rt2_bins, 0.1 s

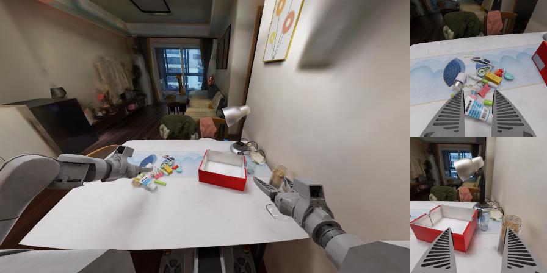R 216 -265 205, 93 -2 -36, -1 -100 1, 119. L 351 346 137, 70 -11 -71, -18 -98 -2, 66. Base. Camera -117 26 614, 86 -2 -50, -2 -100 1

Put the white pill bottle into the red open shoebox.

0 128 128 128 128 128 128 3 135 134 129 132 131 125 116 128 128 128
